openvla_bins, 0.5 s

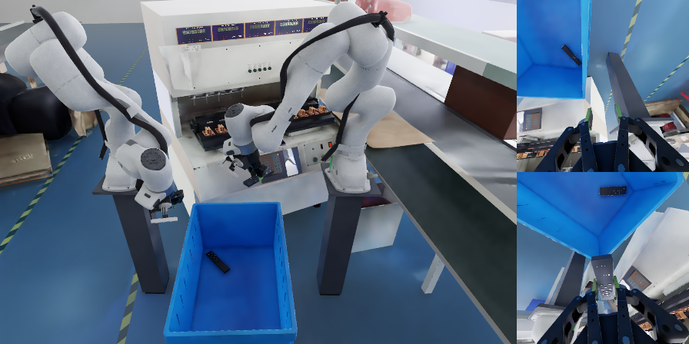R -5 17 1327, 22 65 73, -73 -39 57, 35. L -345 129 1205, -14 48 86, -95 17 -25, 51. Camera 800, 0 -83 -55

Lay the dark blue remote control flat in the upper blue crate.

126 174 138 128 141 137 0 102 127 105 127 144 139 148
